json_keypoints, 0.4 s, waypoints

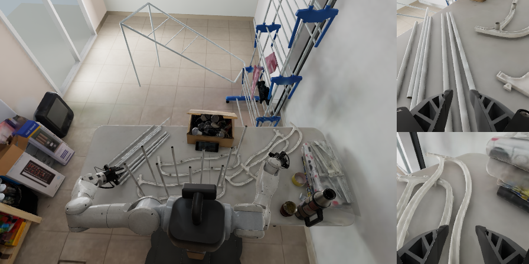R 518 -553 75, 62 -56 -55, -67 -74 0, 36. L 348 502 86, 61 -46 -64, -71 -68 -19, 21. Camera -193 -2 1379, 56 2 -83, 6 -100 1
{"right": {"points": [443.1, -485.7, 141.3, 536.2, -532.3, 75.3, 498.9, -573.6, 75.5]}, "left": {"points": [274.7, 557.1, 162.7, 333.6, 487.6, 81.8, 362.9, 515.8, 89.6]}}

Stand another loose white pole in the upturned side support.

{"right": {"points": [443.3, -485.5, 141.1, 536.4, -532.1, 75.2, 498.9, -573.6, 75.3]}, "left": {"points": [205.5, 574.2, 118.0, 275.2, 503.0, 47.9, 298.2, 538.1, 47.7]}}
